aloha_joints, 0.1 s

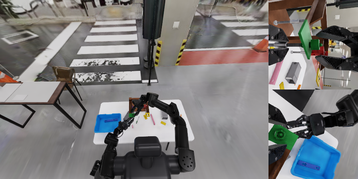R joints -95 -13 108 -59 -50 2 69, 494 78 294, -30 53 -79, 87 49 0, 44. L joints 7 25 -13 -103 18 2 -28, 485 88 203, 70 -70 -13, -71 -71 0, 13. Camera -84 47 1376, 65 1 -76, -2 -100 -3
[0.115, 0.443, -0.222, -1.804, 0.316, 0.034, -0.486, 0.12, -1.658, -0.219, 1.878, -1.026, -0.870, 0.034, 1.210, 0.43]

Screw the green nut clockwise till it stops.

[0.115, 0.443, -0.222, -1.804, 0.316, 0.034, -0.486, 0.00, -1.658, -0.219, 1.878, -1.026, -0.869, 0.033, 1.211, 0.42]
